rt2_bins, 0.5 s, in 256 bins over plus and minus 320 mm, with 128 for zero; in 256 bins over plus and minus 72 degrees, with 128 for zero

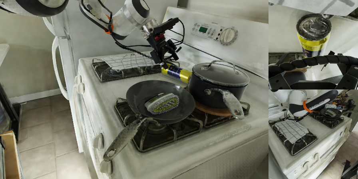R 797 93 66, 30 -61 -74, 95 22 20, 89. Camera 234 -362 354, 51 68 -53, 81 -58 4

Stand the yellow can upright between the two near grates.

0 129 127 121 128 128 128 1
